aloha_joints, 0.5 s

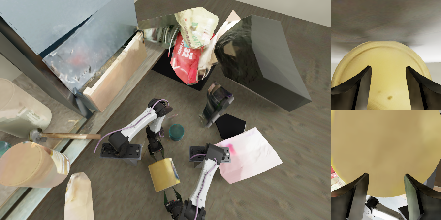R joints 158 194 121 -65 37 -30, -177 -31 121, 77 33 -54, -40 91 -1, 52. L joints -40 185 66 15 31 -62, 38 48 51, -50 -25 -83, 43 -90 1, 49. Camera -189 -18 1234, 46 3 -89, 4 -100 -1
[-0.706, 3.235, 1.154, 0.254, 0.546, -1.076, 0.57, 2.752, 3.381, 2.112, -1.133, 0.645, -0.519, 0.60]

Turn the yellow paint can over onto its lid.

[-0.760, 3.267, 1.136, 0.328, 0.536, -1.121, 0.56, 2.794, 3.409, 2.195, -1.196, 0.599, -0.481, 0.60]
